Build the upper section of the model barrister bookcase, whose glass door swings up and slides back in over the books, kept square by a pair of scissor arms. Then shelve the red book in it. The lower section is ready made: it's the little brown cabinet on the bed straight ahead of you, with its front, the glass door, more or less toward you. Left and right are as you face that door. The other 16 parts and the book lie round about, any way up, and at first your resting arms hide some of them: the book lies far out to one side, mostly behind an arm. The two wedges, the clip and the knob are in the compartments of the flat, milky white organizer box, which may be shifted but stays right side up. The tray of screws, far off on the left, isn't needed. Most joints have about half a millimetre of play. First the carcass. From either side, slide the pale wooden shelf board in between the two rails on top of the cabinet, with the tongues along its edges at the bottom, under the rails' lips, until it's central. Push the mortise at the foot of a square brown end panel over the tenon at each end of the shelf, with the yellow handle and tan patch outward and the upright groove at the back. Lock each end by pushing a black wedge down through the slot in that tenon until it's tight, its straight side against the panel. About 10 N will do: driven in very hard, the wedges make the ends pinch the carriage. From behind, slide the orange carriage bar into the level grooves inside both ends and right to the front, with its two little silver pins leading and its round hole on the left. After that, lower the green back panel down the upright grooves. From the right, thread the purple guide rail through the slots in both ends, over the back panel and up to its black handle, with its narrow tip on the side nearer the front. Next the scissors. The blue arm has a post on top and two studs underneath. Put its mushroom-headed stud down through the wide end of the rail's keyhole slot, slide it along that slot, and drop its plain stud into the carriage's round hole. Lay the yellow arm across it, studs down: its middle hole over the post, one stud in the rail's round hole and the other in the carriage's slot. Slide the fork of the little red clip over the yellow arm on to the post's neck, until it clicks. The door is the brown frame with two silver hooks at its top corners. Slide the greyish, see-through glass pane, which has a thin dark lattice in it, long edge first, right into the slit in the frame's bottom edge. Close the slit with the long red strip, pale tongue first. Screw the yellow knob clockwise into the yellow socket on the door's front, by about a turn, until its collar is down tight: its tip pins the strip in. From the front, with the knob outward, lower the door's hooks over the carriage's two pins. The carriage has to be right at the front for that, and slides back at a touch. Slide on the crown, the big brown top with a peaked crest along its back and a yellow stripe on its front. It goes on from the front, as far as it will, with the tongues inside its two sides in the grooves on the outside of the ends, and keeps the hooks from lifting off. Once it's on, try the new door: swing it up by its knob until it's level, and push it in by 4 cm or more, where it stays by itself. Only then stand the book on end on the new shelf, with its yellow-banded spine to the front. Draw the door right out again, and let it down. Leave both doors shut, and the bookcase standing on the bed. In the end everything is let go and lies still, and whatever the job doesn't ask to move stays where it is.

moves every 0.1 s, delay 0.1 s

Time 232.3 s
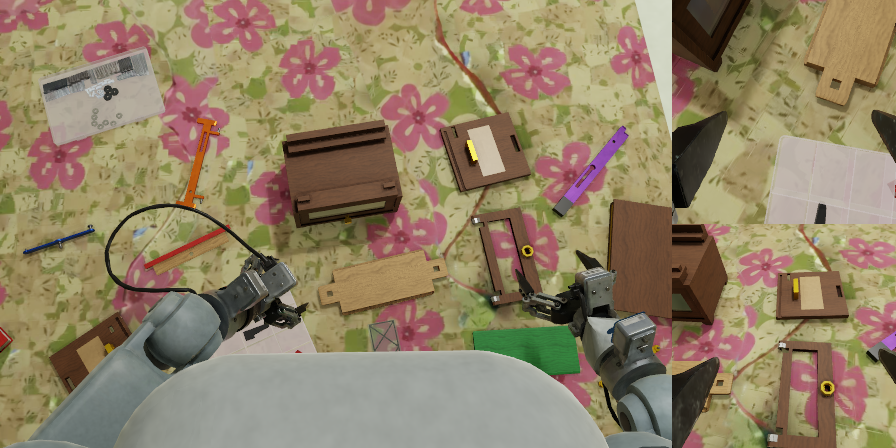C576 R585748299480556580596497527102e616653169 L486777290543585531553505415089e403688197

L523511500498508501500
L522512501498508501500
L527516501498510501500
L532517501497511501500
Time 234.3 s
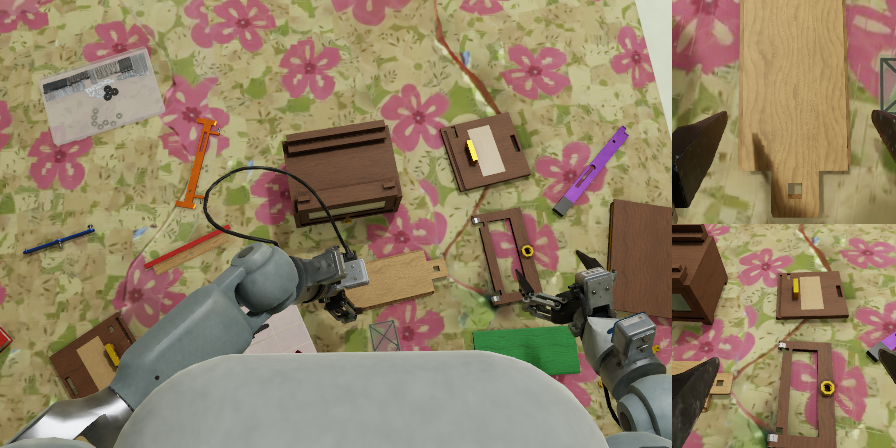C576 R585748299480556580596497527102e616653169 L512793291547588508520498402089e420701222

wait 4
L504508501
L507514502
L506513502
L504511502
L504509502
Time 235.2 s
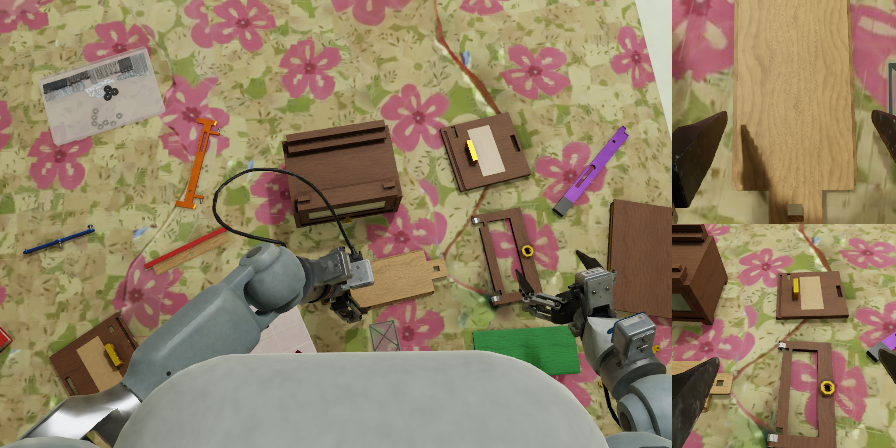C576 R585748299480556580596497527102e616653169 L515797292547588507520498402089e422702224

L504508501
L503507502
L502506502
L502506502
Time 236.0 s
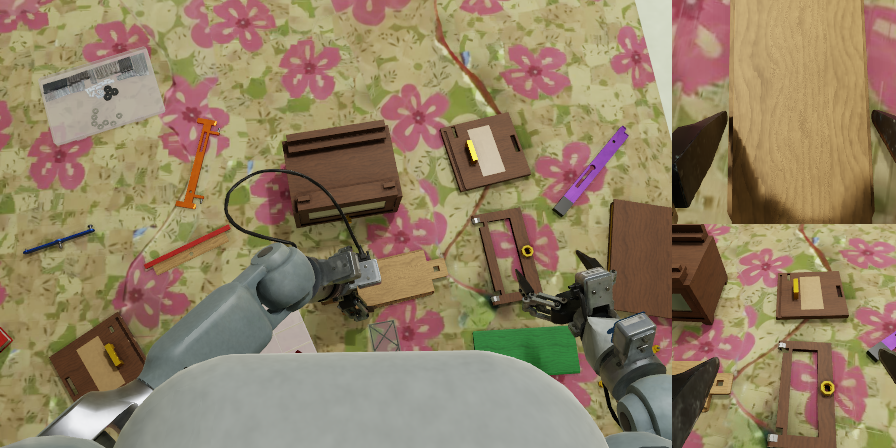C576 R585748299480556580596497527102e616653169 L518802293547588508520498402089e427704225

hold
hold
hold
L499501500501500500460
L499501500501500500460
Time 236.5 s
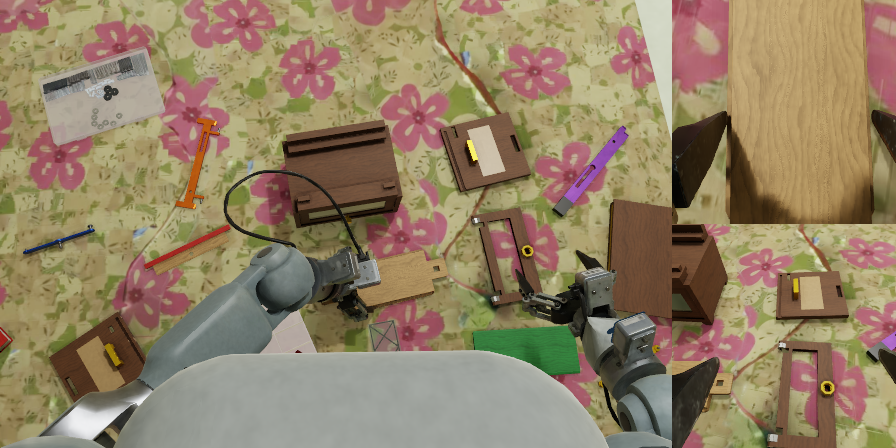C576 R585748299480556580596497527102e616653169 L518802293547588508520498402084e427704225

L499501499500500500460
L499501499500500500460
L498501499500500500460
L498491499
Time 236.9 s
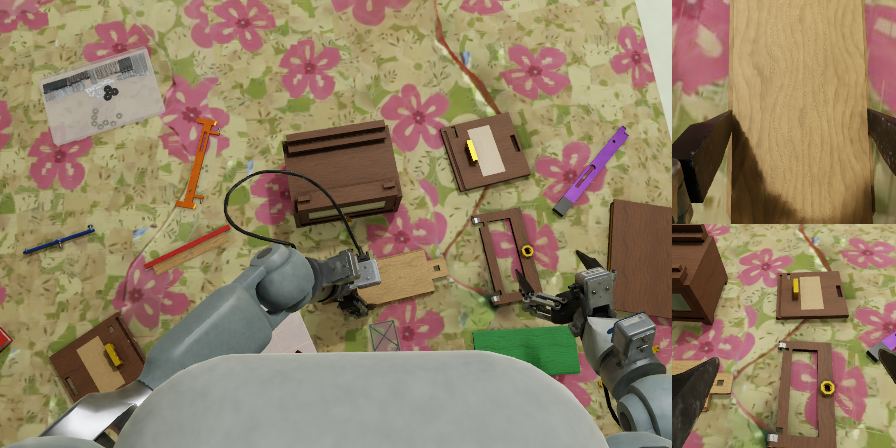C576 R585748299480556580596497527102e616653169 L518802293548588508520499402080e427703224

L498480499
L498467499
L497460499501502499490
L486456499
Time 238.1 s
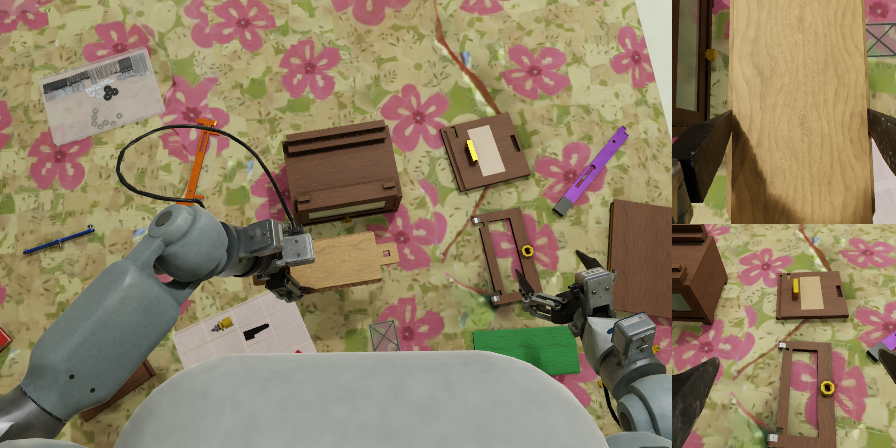C576 R585748299480556580596497527102e616653169 L489765295547588504513497401080e401690221

L470485518e492494501
L468489521501501500490
L468491521
L469492525
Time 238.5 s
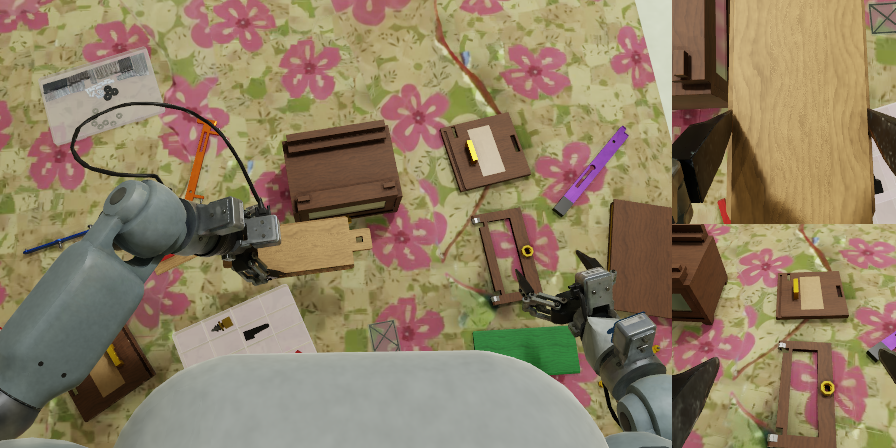C576 R585748299480556580596497527102e616653169 L477760301548588503510498401080e396687223

L470495526501501501490
L469497526
L471499528500501500490
L472502528
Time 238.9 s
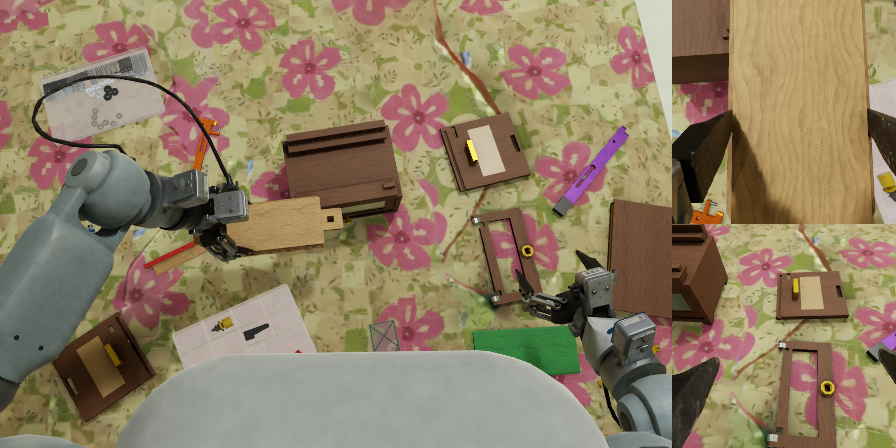C576 R585748299480556580596497527102e616653169 L465759310547588502508498400080e393684228

L473504530500501500490
L476507530e497491526
L479510531500501500490e498492528
L480512527
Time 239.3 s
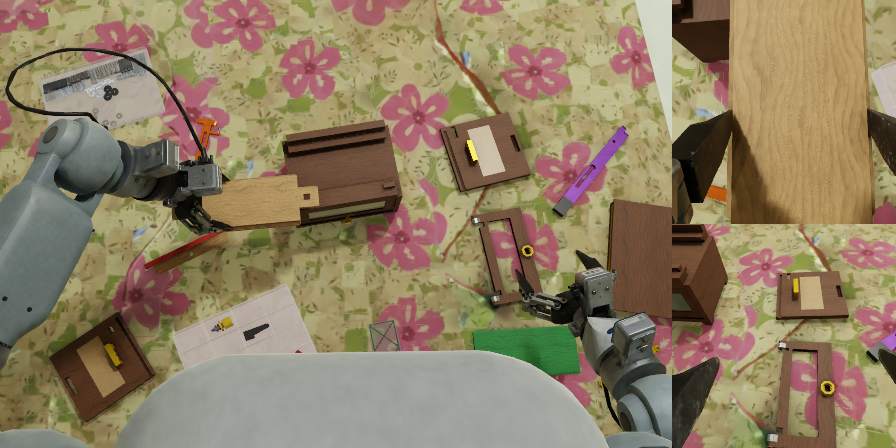C576 R585748299480556580596497527102e616653169 L455761321548588501506498400080e393682236

L487508518
L496509514500501500490
L500511513
L501510512e503497516
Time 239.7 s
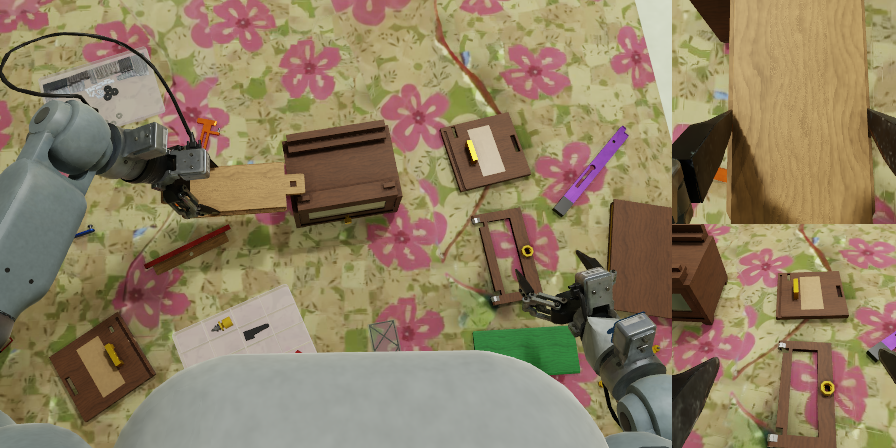C576 R585748299480556580596497527102e616653169 L450766328547588501505498400080e394682243

L500508510e500494514
L498506509
L499505508
L501504507
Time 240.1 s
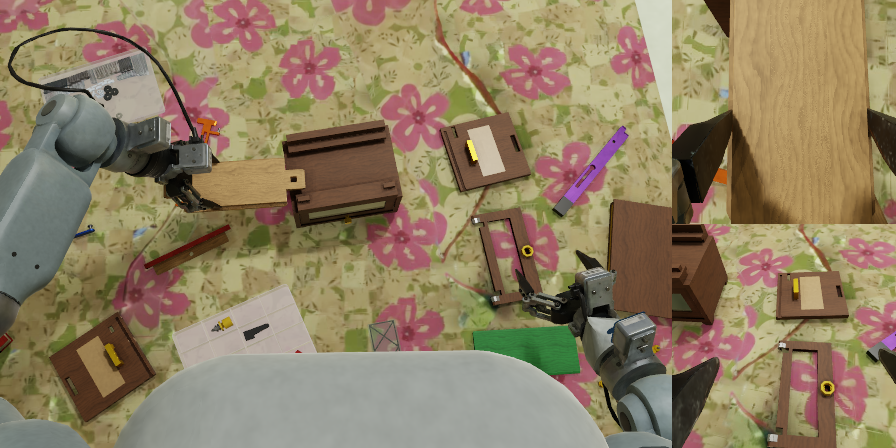C576 R585748299480556580596497527102e616653169 L449769331547588500504498400080e395681247

L501504507500501500490
L501503507
L501503507e500496509
L501502504e498495507
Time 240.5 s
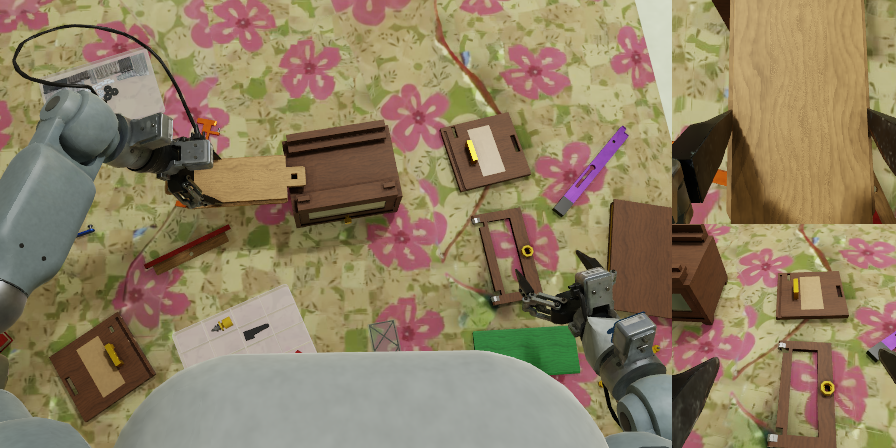C576 R585748299480556580596497527102e616653169 L450771333547588500504498400080e397681250

L499500503
L499498502
L500498502
L500498502
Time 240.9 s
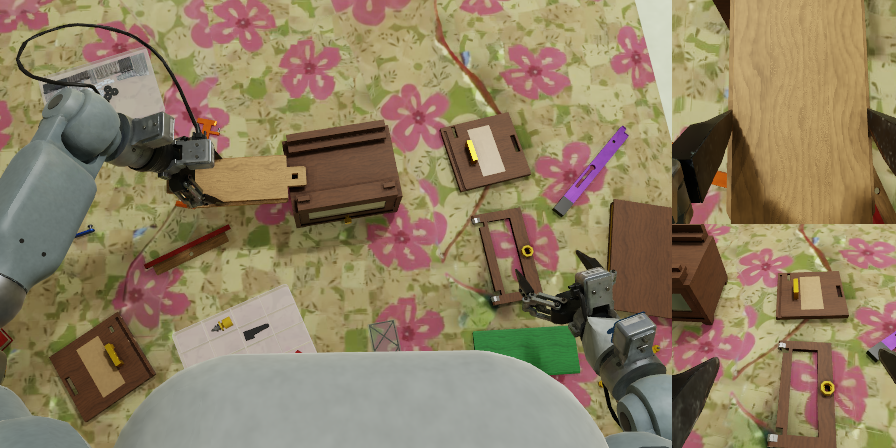C576 R585748299480556580596497527102e616653169 L450772334547588499503498400080e396681251

L500498502
L500498502
L500498502
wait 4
L502502500
L503504499
L504504499
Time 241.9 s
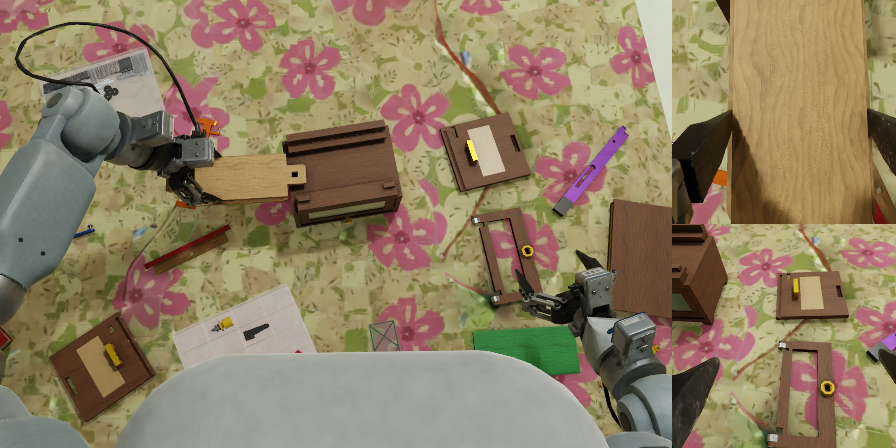C576 R585748299480556580596497527102e616653169 L450772335547588500504498400080e396680252

L503504499
L505504499
L506503500
L505501502
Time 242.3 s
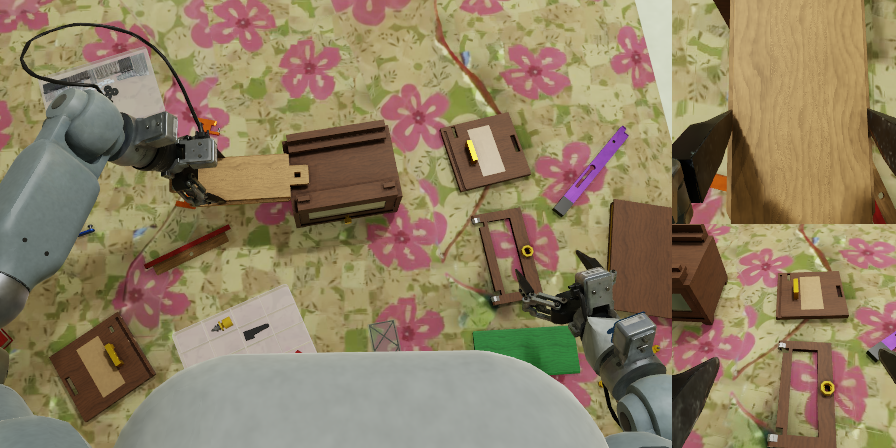C576 R585748299480556580596497527102e616653169 L451772335547588500504498400080e397681252

L502501505
L501501502500497500490
L502501496500495500490e493498492
L502501497501496500490e493498493
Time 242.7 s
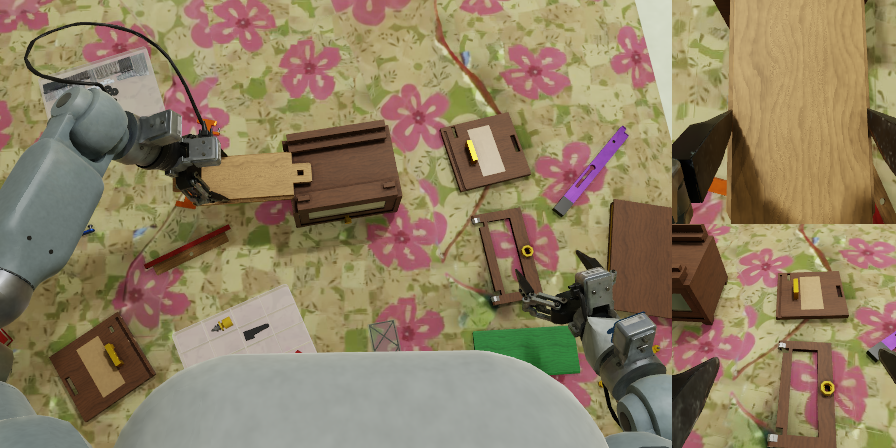C576 R585748299480556580596497527102e616653169 L452773335547588501506498400080e397681252

L501501497501497500490
L503501496500496500490
L504500496500496500490
L505500497
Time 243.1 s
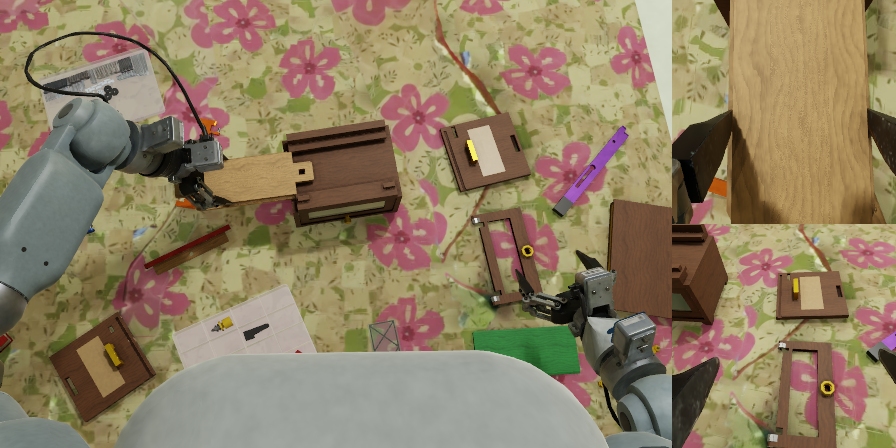C576 R585748299480556580596497527102e616653169 L453773334547588504511498401080e396681249

L503500498
hold
hold
hold
L504500499500499500509
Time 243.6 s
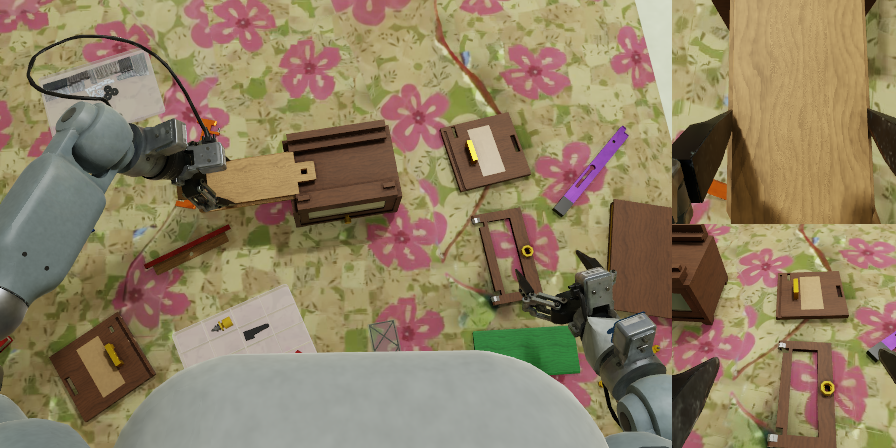C576 R585748299480556580596497527102e616653169 L454773333547588505513499401080e396681248

L507500500
L509500501
L510500502
L512500502
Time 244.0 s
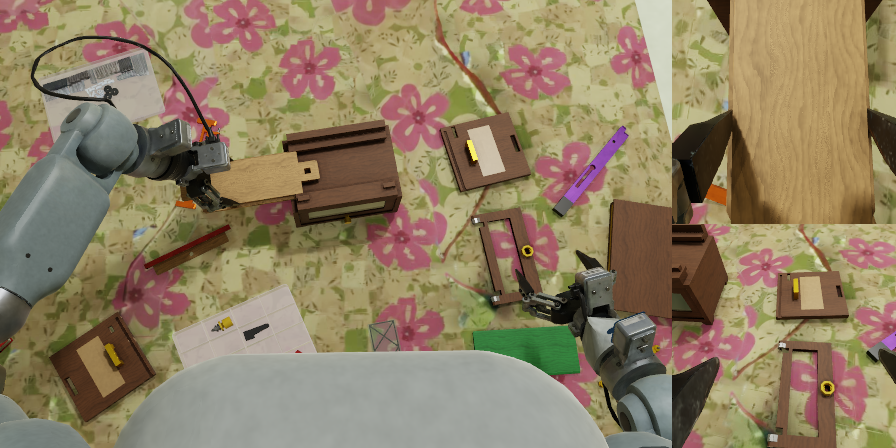C576 R585748299480556580596497527102e616653169 L456773333547588505514498401080e396682248

L514500502
L515500503
L515499503
L517500503
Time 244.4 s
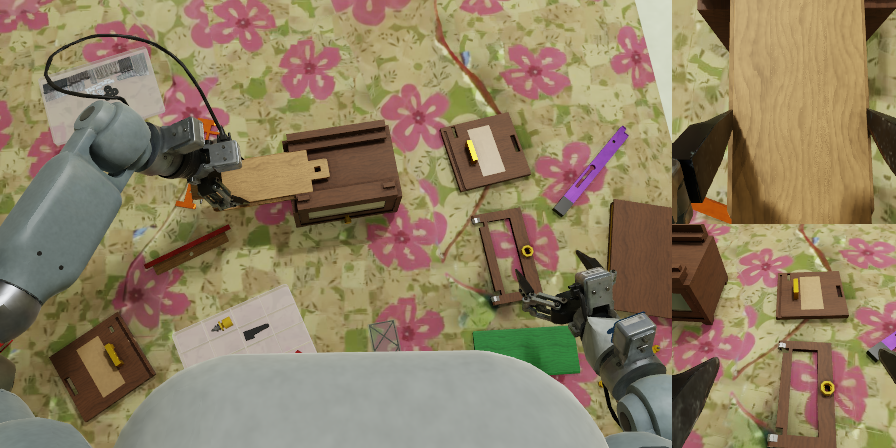C576 R585748299480556580596497527102e616653169 L461773334547588505514498401080e398683249

L518500503
L519500503
L519500502
L519500502
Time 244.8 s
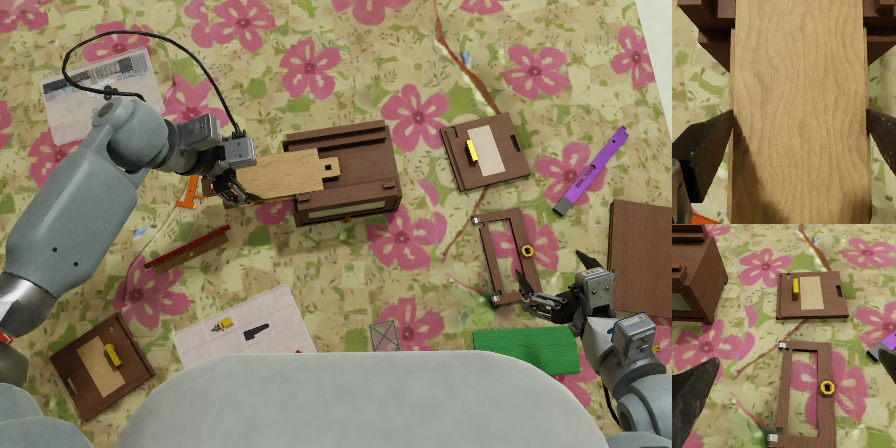C576 R585748299480556580596497527102e616653169 L467773335547588505514498401080e401685251

L519500502
L518500502
L515501502
L512501501
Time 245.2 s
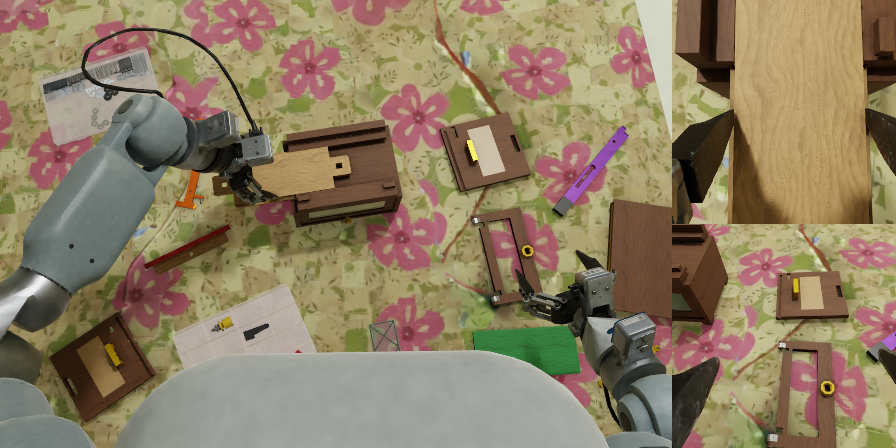C576 R585748299480556580596497527102e616653169 L474772336547588505514498401080e404686253

L506502501
L505502501
L506502501
L508502500
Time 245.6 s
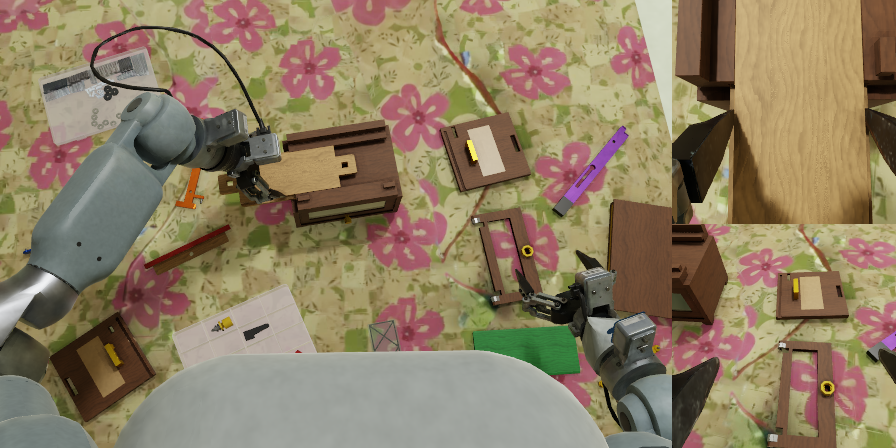C576 R585748299480556580596497527102e616653169 L477772337547588505514499401080e406686254

L508502500
L507502500
L505502500
L502502500
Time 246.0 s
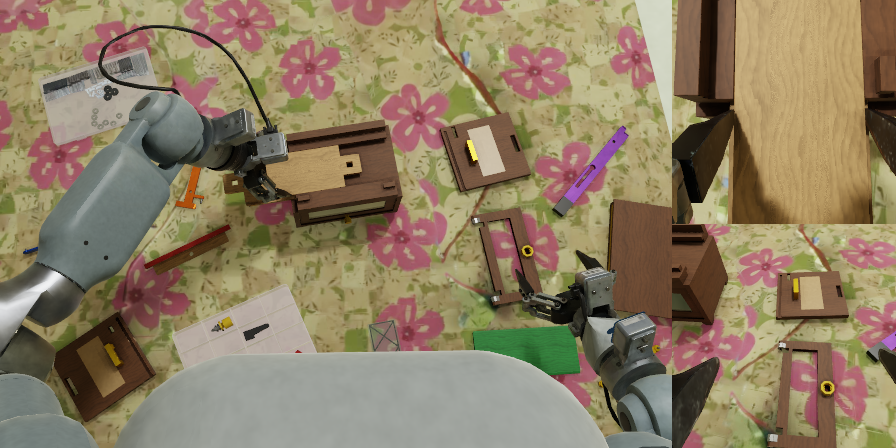C576 R585748299480556580596497527102e616653169 L479772337547588505514499401080e407687255

L501502500
hold
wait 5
L500501499499501500514
L500500499499500500507
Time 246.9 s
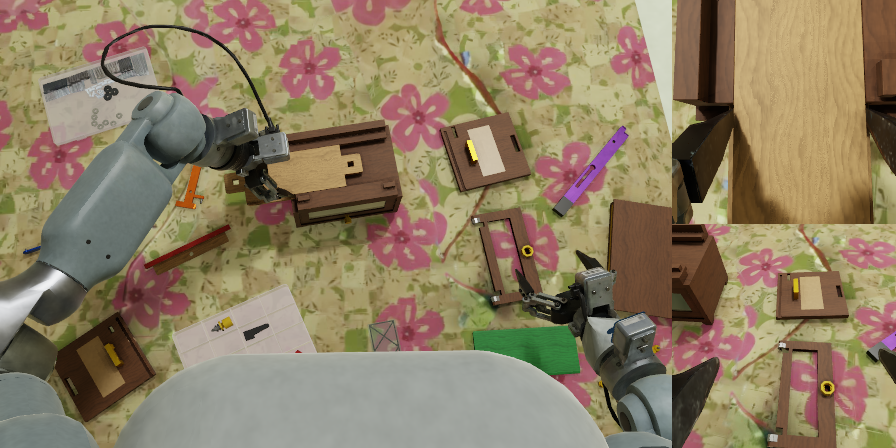C576 R585748299480556580596497527102e616653169 L480773337547588505513498401082e407687255

hold
L500498502
L500498502
L500498501
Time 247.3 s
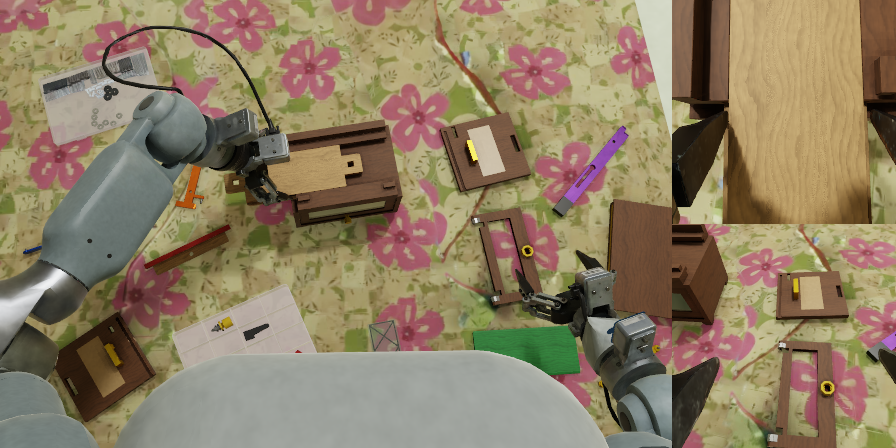C576 R585748299480556580596497527102e616653169 L479773337547588504513497401088e407687255

L489497500
L477497498
L465498497
L464499495
L466498495
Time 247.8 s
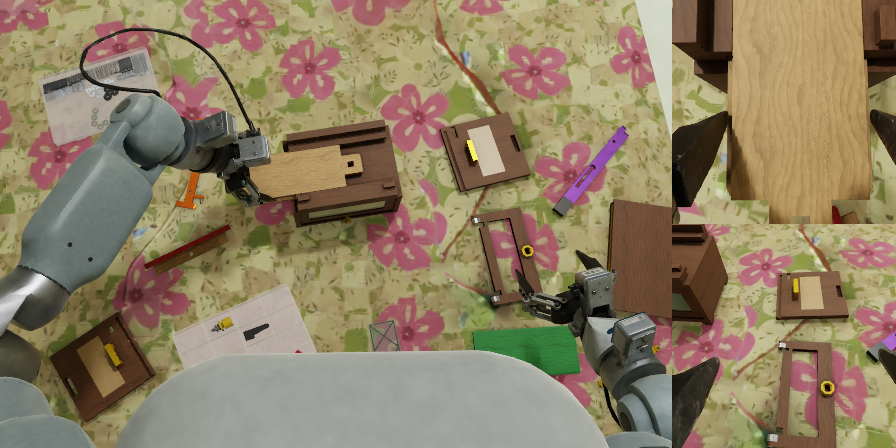C576 R585748299480556580596497527102e616653169 L470773336547588504513498401088e403685253

L468498495
L475497497501500500470
L480498498500500500470
L489498498500500500479
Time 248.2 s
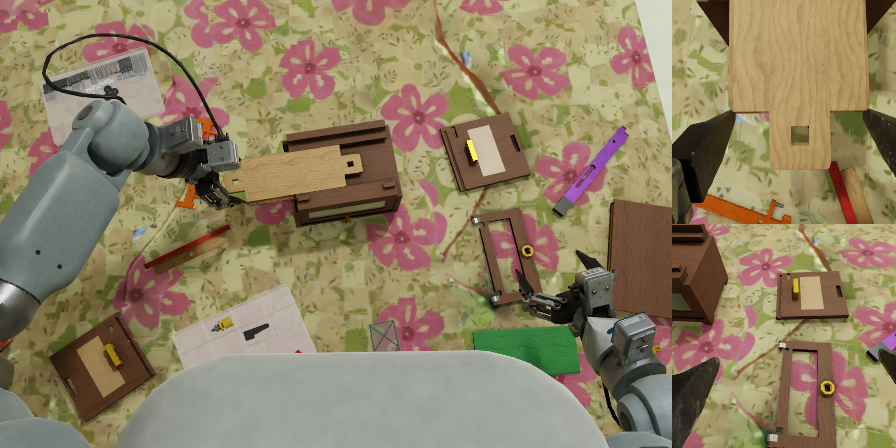C576 R585748299480556580596497527102e616653169 L459773334546588505513498401080e397682249

L493497499500500500479
L498498500500500499479
L502498501
L507498501
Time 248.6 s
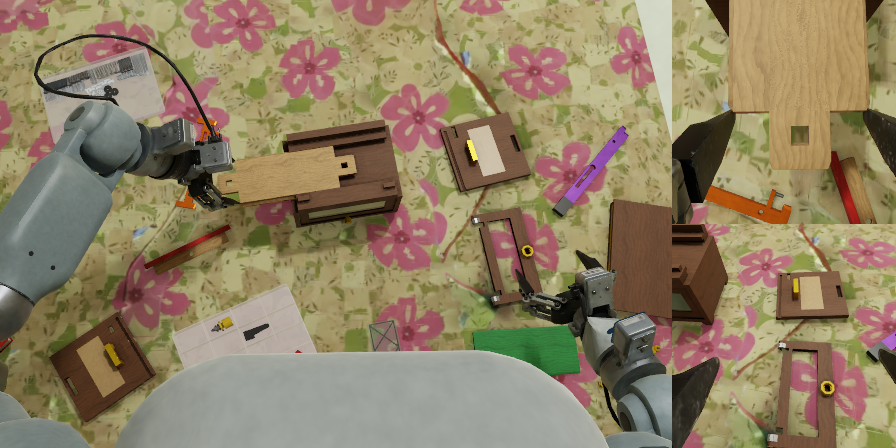C576 R585748299480556580596497527102e616653169 L456773333546589504513498401080e397682249

L512498502
L518498503
L524498504
L526498503
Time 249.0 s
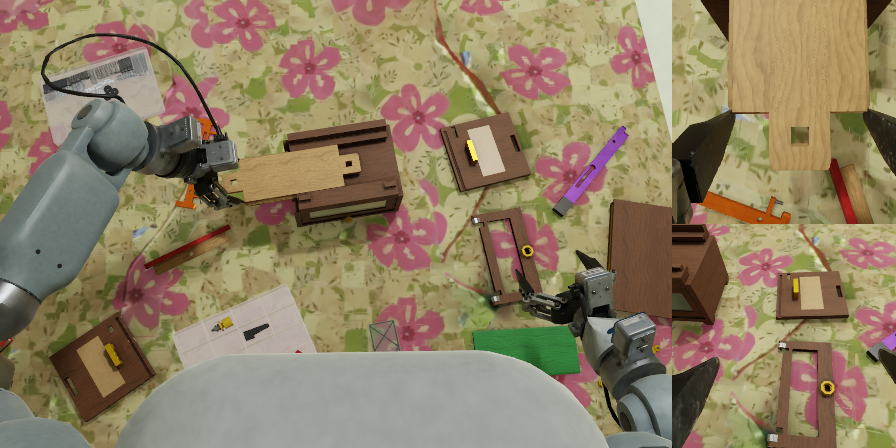C576 R585748299480556580596497527102e616653169 L460773334546589504514498401080e398683250

L526498503
L523498502
L524498502
L523498502
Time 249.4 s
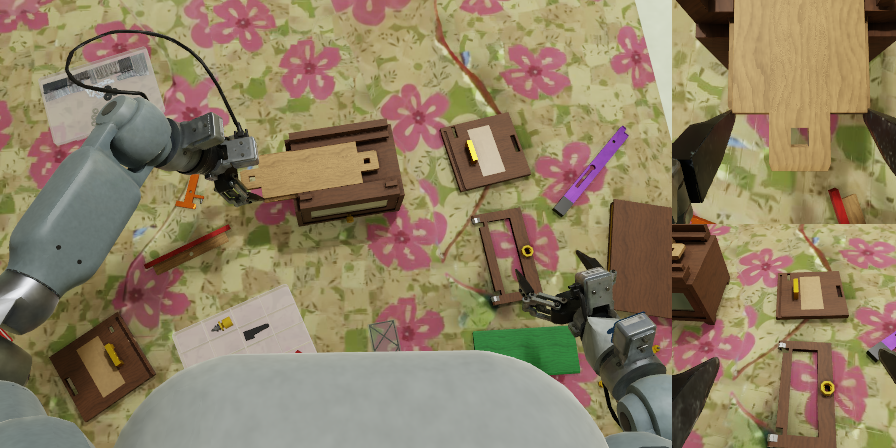C576 R585748299480556580596497527102e616653169 L468773336546589505514498401080e402685252

L521498502
L514498501
L511498500
L511498500
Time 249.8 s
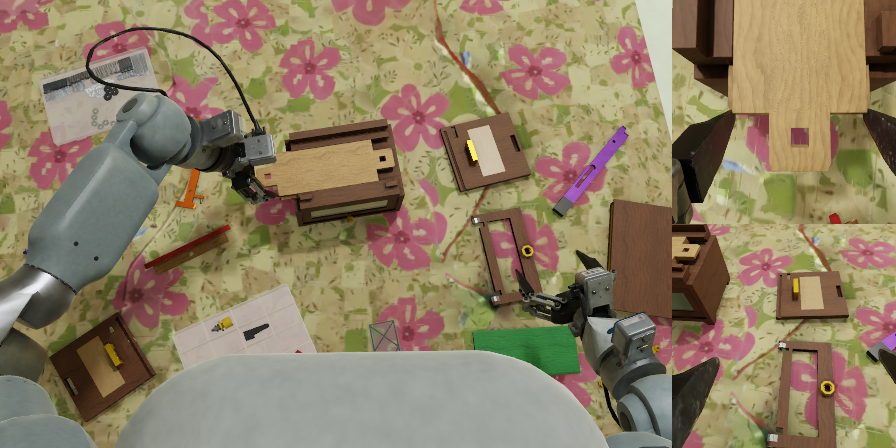C576 R585748299480556580596497527102e616653169 L474773337546588505514498401080e405686254

L511498501
L510498500
L509498500
L507498500
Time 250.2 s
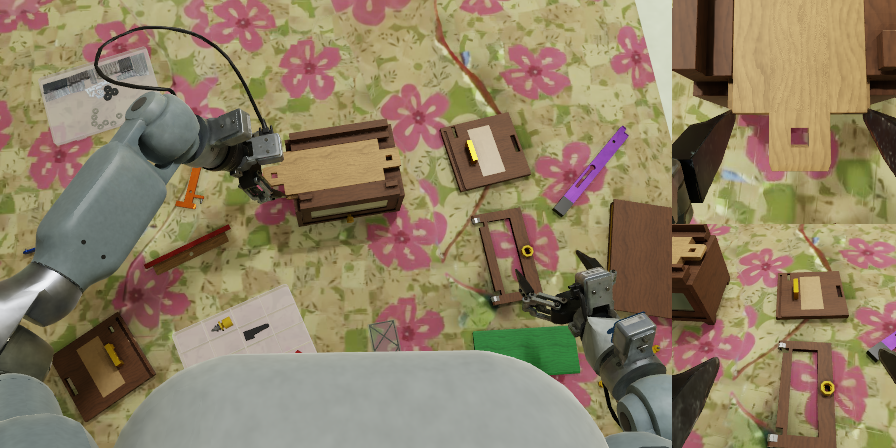C576 R585748299480556580596497527102e616653169 L477773337546588505514498401080e406687255

L507498500
L508498500
L507498500
L505498500
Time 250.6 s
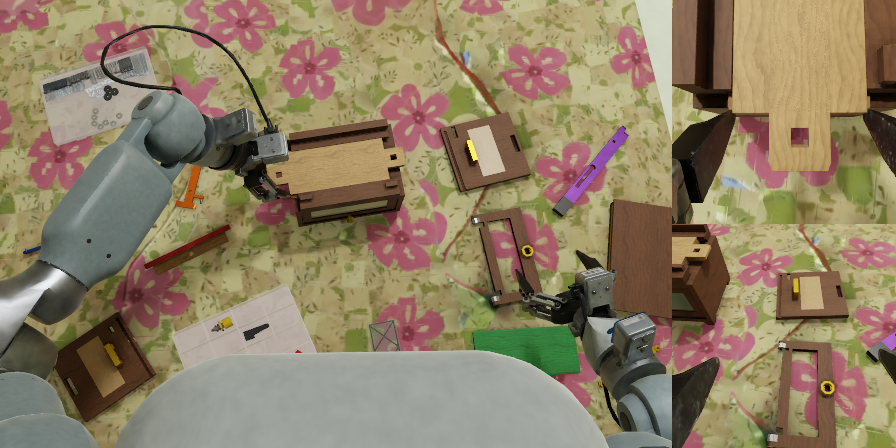C576 R585748299480556580596497527102e616653169 L479773338546588505514498401080e408687256

L503498500
L502498499
L502498499
L502498499
L502498499
L502498499
L502498500
L502499500
L502499499
L502499499
L501499500
L501499500
L504499500
L507499500
L507499500
L507499500
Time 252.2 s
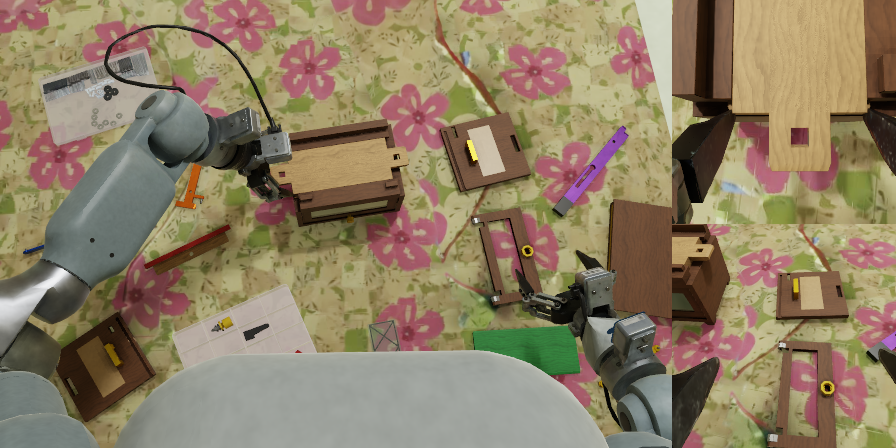C576 R585748299480556580596497527102e616653169 L480773338547588505514498401080e408687256

L508499501
L507499501
L504499500
L504499500
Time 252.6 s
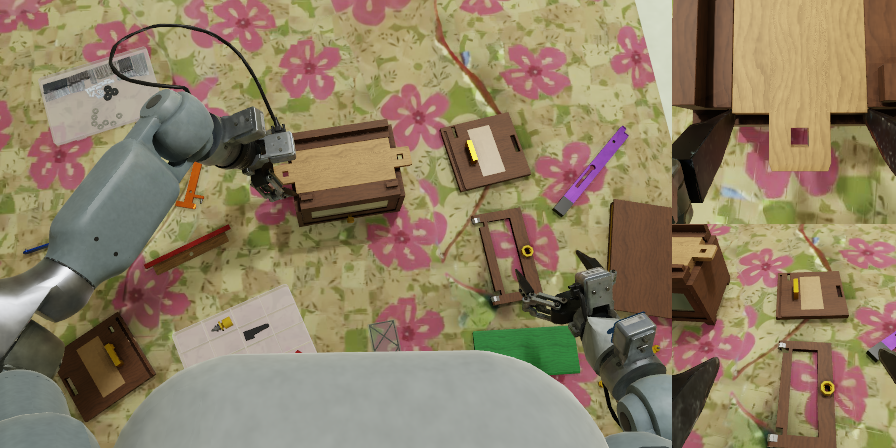C576 R585748299480556580596497527102e616653169 L482773338546588505514498401080e409688257

L504499500
L504499500
L504499500
L503499500
L503499500
L503499500
L502499500
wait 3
L502499501
L504499501
L503499501
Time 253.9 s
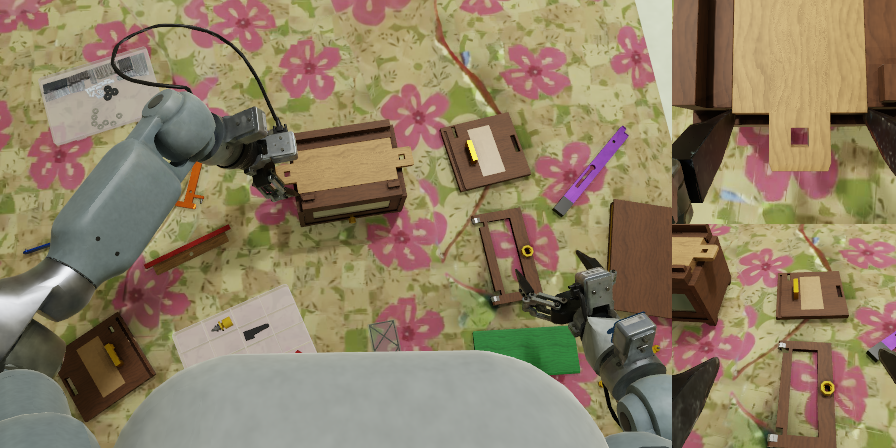C576 R585748299480556580596497527102e616653169 L483773338547588504513498401080e409688257

hold
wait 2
L501499501
L503500502
L502500502
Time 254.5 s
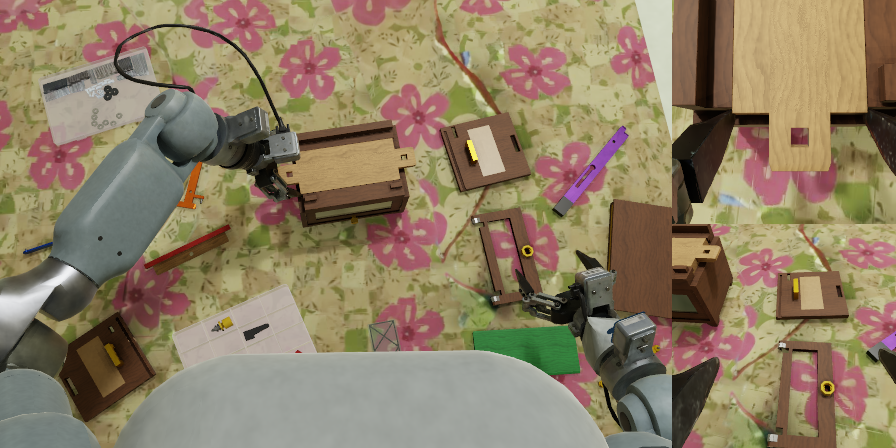C576 R585748299480556580596497527102e616653169 L484773338547588504513498401080e410688257

L501499502
hold
hold
L499500501501500500514
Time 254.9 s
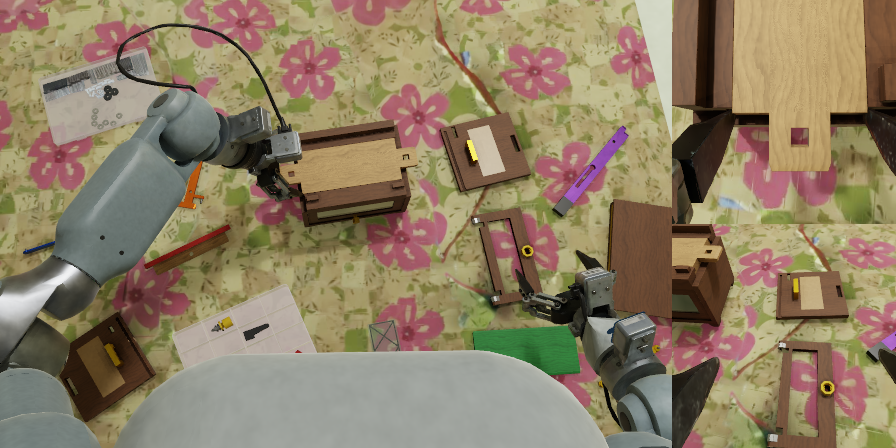C576 R585748299480556580596497527102e616653169 L484773338547588504513498401080e410688257

L499500501501500500509
L499500501500500501507
L498501500
L498501501
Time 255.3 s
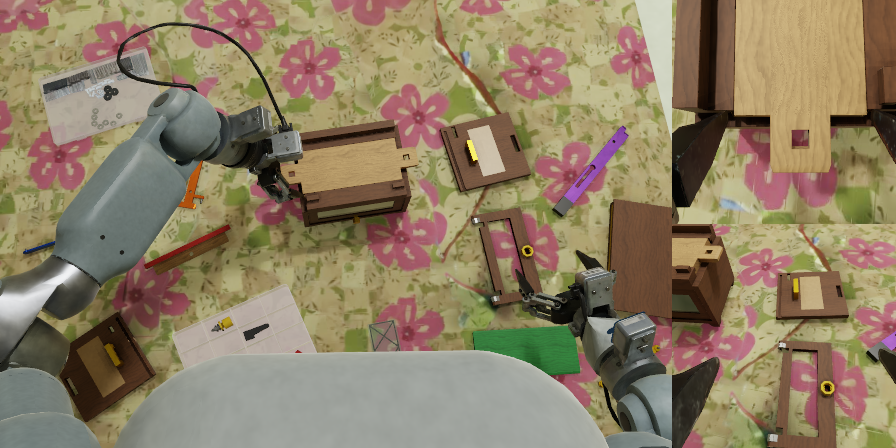C576 R585748299480556580596497527102e616653169 L485773338547588504513498401088e410688257

L498502500
L494504498
L490506496
L490506497
L488504498
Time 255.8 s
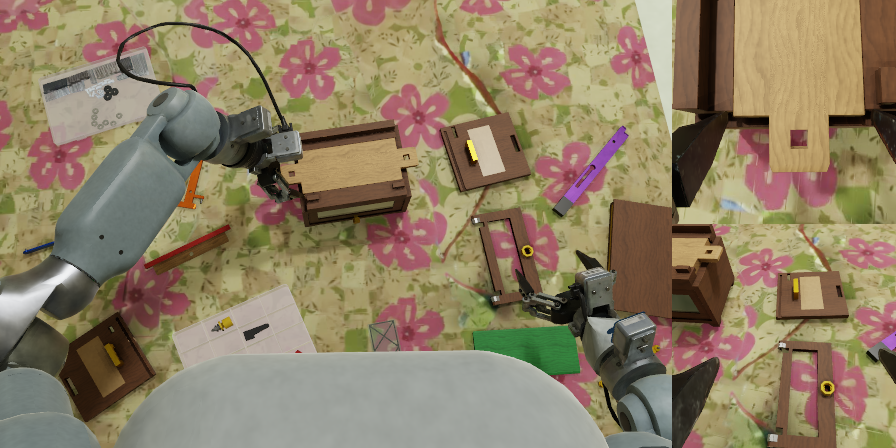C576 R585748299480556580596497527102e616653169 L485772338547588504512498401088e410688257

L486501499
L487501499500499501470
L491503498500499501470
L493505498500499501478
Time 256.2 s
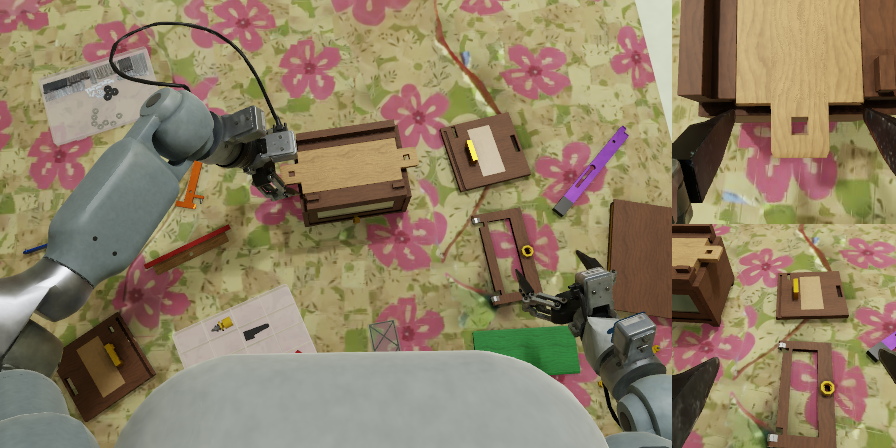C576 R585748299480556580596497527102e616653169 L483772338548588504512498401072e409687257

L492505498500499501494
L492505499
L492504500
L492504500
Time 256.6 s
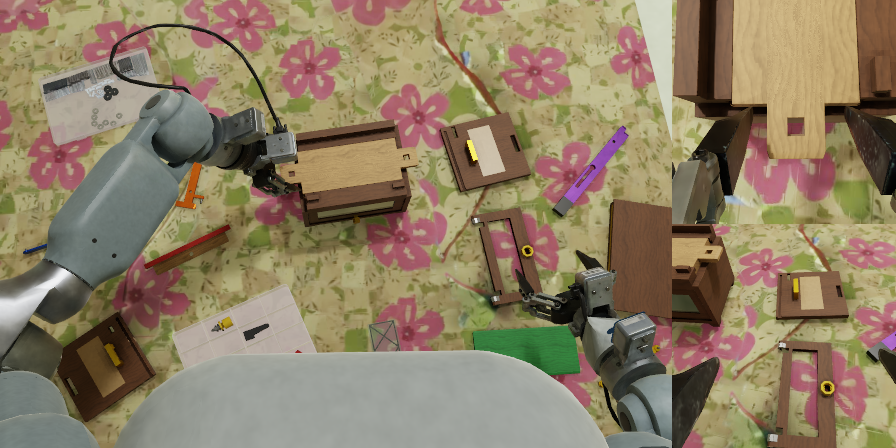C576 R585748299480556580596497527102e616653169 L483772337548588504512498401059e409688256

L494504500
L497505500
L498505501
L498504501
L496504501
L496505500
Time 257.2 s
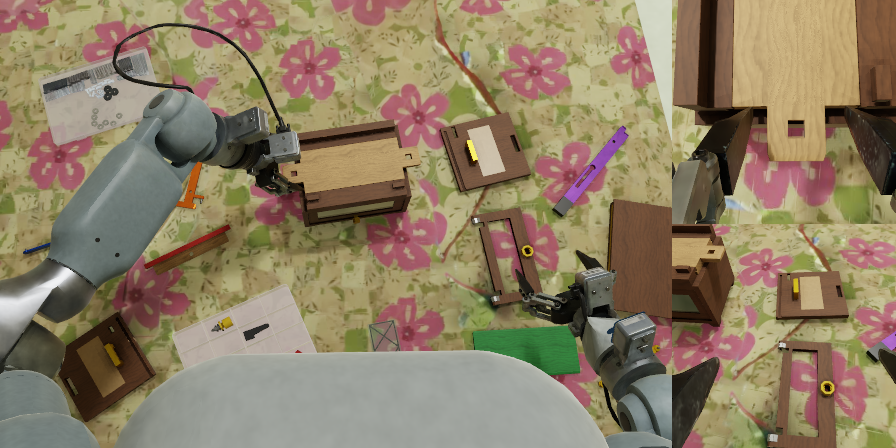C576 R585748299480556580596497527102e616653169 L484772338548587505513498401059e409688256

L496505500
L495505500
L494505500
L493505500
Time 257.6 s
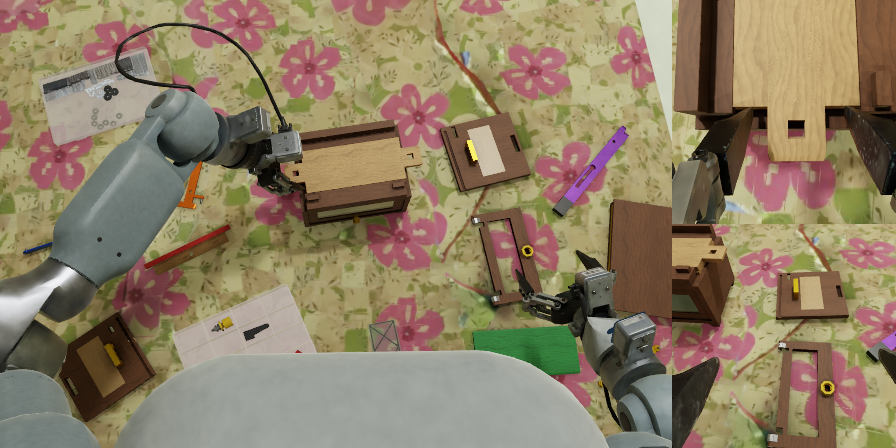C576 R585748299480556580596497527102e616653169 L485771338548587505512498401059e410688257

L493505500
L495504499
L496503499
L497502499
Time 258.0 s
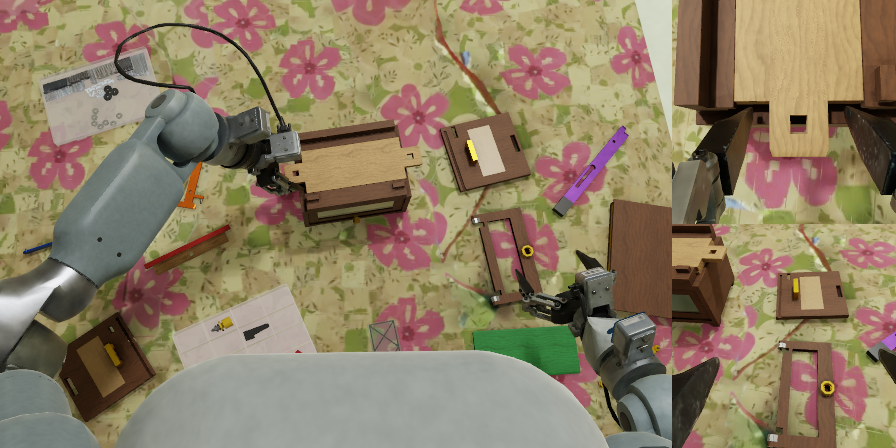C576 R585748299480556580596497527102e616653169 L484772338547588505513499401059e410688257

L497502499
L497502499
L498502499
L499501499
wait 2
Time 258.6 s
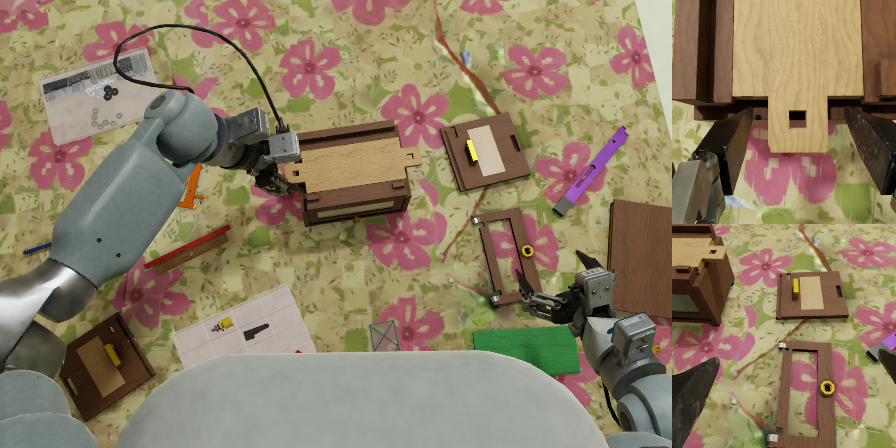C576 R585748299480556580596497527102e616653169 L484773338547588505513498401059e409688256

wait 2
R498506510499500500460 L501500500
R496513519498500500460 L502500500
R495516528498501499460 L499497497501499498500
R495519531498501499461 L496493495502497497500
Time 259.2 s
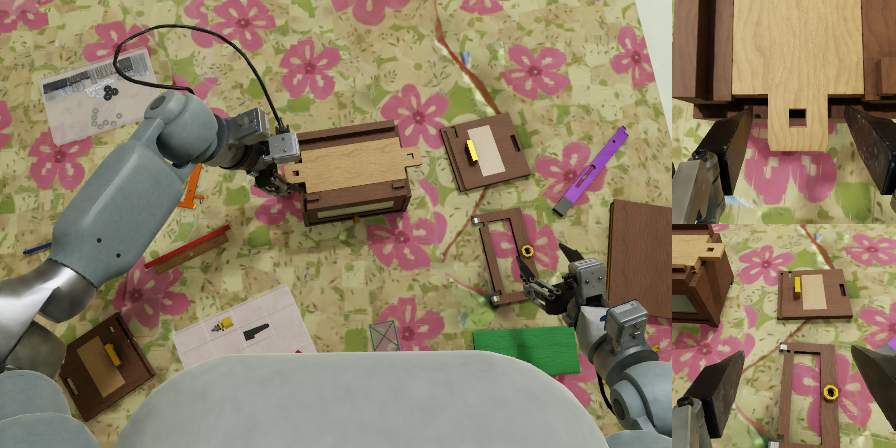C576 R583752304480558579596497527067e616658173 L484773337547588505513499401059e409688255

R494517530499500499473 L493492494502497496500
R496518529498500499486 L492488491503495494540
R495520530497501499500 L488485488504493492540
R495520532 L485485485504494491532
